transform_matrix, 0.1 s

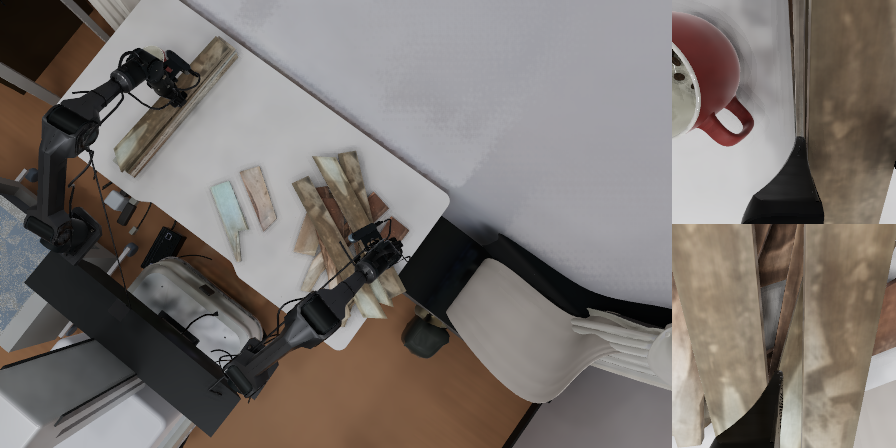R 439 -410 85, -2 0 -100, 90 -44 -2, 86. L 467 365 97, -3 1 -100, -6 -100 -1, 61. Camera 356 -325 1443, 7 5 -100, 59 -81 0
right matrix: 0.436 0.900 -0.021 0.439 0.900 -0.436 0.004 -0.410 -0.005 -0.021 -1.000 0.085; gripper: 0.086
left matrix: 0.998 -0.062 -0.030 0.467 -0.062 -0.998 0.009 0.365 -0.030 -0.007 -1.000 0.097; gripper: 0.061

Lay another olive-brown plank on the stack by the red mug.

right matrix: 0.433 0.901 -0.001 0.443 0.901 -0.433 -0.006 -0.411 -0.006 0.002 -1.000 0.069; gripper: 0.085
left matrix: 0.999 -0.053 -0.010 0.470 -0.053 -0.999 0.011 0.366 -0.011 -0.011 -1.000 0.088; gripper: 0.020
